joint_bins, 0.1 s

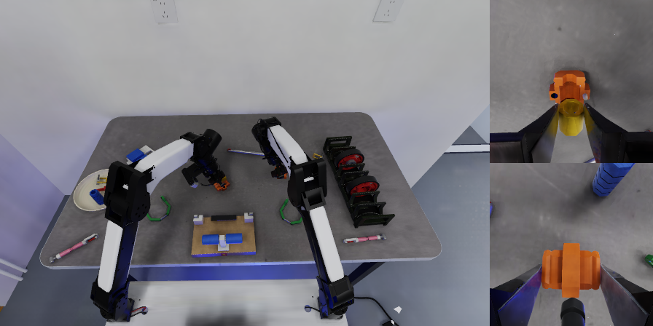R joints 21 143 135 -85 19 103, 463 -200 62, 3 -34 -94, -99 -10 0, 55. L joints -29 128 109 -56 6 -151, 425 45 70, 15 -21 -97, 85 52 2, 26. Camera -126 -53 815, 64 -1 -76, -1 -100 0

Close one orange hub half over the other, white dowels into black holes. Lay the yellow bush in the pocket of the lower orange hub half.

128 128 128 128 128 128 41 128 129 127 129 128 128 0
